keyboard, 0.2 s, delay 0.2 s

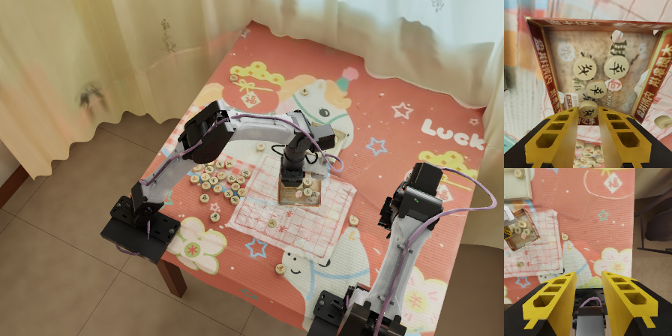R 339 997 453, 15 94 29, 89 0 -45, 34. L 112 1190 688, -1 100 0, -5 0 -100, 25. Camera 1223, 0 85 52, 100 0 0

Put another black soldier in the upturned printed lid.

L> x11
